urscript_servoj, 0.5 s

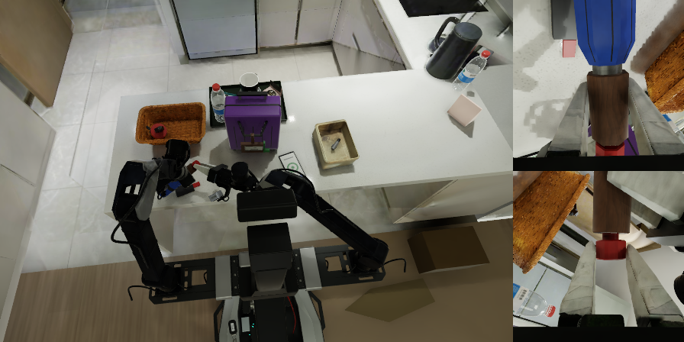R joints 54 157 -87 -70 7 -135, 383 216 139, 49 87 -1, -58 33 75, 27. L joints -14 110 -56 10 9 -133, 366 270 111, 42 5 -91, 76 53 38, 34. Camera -141 27 1065, 46 -3 -89, -10 -100 -2
servoj([0.9342, 2.7356, -1.5219, -1.2168, 0.1293, -2.3483]) # right
rq_move(185) # right
servoj([-0.2449, 1.9175, -0.9782, 0.1714, 0.1637, -2.3299]) # left
rq_move(167) # left

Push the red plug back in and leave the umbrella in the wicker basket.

servoj([0.9398, 2.7414, -1.5140, -1.2099, 0.1376, -2.3476]) # right
rq_move(255) # right
servoj([-0.2643, 1.9153, -0.9740, 0.1653, 0.1437, -2.3296]) # left
rq_move(255) # left
